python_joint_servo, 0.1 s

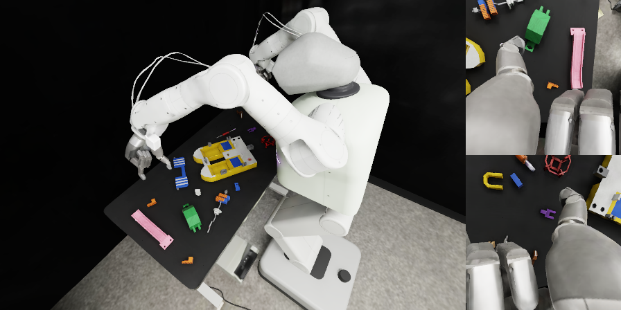R joints 142 -16 -100 78 -6 35 -18, 421 -396 265, -62 10 -78, -46 76 46, 95, tips -62 -45 198, -63 -160 196, -24 -79 96, -4 -83 91, 16 -88 80. L joints 140 -7 -105 70 -16 39 -8, 474 408 313, -59 20 -78, 65 68 -32, 95, tips -57 44 199, -60 156 197, -25 76 100, -5 79 94, 14 83 85. Camera -22 656 935, 36 -57 -74, -84 -54 0
right.servo_j([2.482, -0.272, -1.752, 1.355, -0.099, 0.617, -0.315])
right.gripper.move(0.095)
right.move_thumb(-0.062, -0.045, 0.198)
right.move_index(-0.063, -0.160, 0.196)
right.move_middle(-0.024, -0.079, 0.096)
right.move_ring(-0.004, -0.083, 0.091)
right.move_little(0.016, -0.088, 0.080)
left.servo_j([2.439, -0.130, -1.826, 1.216, -0.276, 0.674, -0.138])
left.gripper.move(0.095)
left.move_thumb(-0.057, 0.044, 0.199)
left.move_index(-0.060, 0.156, 0.197)
left.move_middle(-0.025, 0.076, 0.100)
left.move_ring(-0.005, 0.079, 0.094)
left.move_little(0.014, 0.083, 0.085)

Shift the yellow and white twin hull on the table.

right.servo_j([2.496, -0.253, -1.746, 1.378, -0.095, 0.618, -0.320])
left.servo_j([2.451, -0.109, -1.817, 1.258, -0.248, 0.662, -0.163])
